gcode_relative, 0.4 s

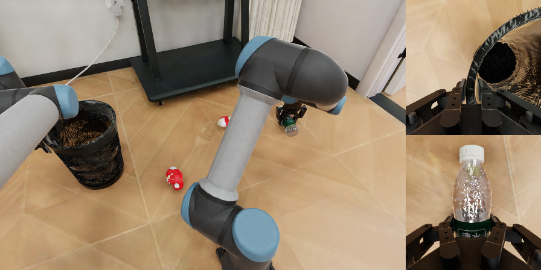R 474 -703 26, 0 0 -100, -28 -96 0, 51. L 484 236 246, 4 -6 -100, 47 -88 7, 20. Camera -202 5 852, 65 -27 -71, -38 -92 0

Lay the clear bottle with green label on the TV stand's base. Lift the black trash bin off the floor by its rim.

T1 G91 G1 X0.0 Y0.0 Z0.0 A0.0 B0.0 C0.0 S11.3
T2 G91 G1 X0.3 Y-0.7 Z0.1 A0.0 B0.0 C0.0 S0.0
